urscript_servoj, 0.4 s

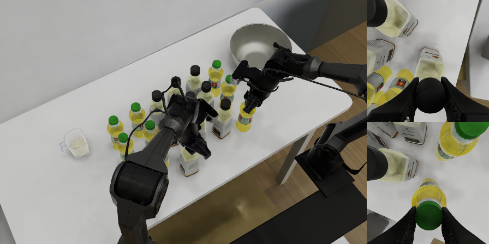R joints 27 75 -47 0 55 0, 231 -193 158, 21 10 -97, 45 -89 1, 27. L joints -51 94 -67 -4 62 29, 193 43 150, 0 -10 -100, -98 -19 2, 29. Camera -248 323 1150, 45 -26 -86, -50 -87 0
servoj([0.4644, 1.3151, -0.8124, -0.0018, 0.9560, 0.0023]) # right
rq_move(185) # right
servoj([-0.8847, 1.6442, -1.1647, -0.0723, 1.0824, 0.5004]) # left
rq_move(181) # left

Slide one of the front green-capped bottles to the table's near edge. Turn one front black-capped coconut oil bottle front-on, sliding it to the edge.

servoj([0.5546, 1.1533, -0.7056, 0.0063, 1.0185, -0.0138]) # right
rq_move(255) # right
servoj([-1.0263, 1.6036, -1.1159, 0.0611, 1.0807, -0.7108]) # left
rq_move(255) # left
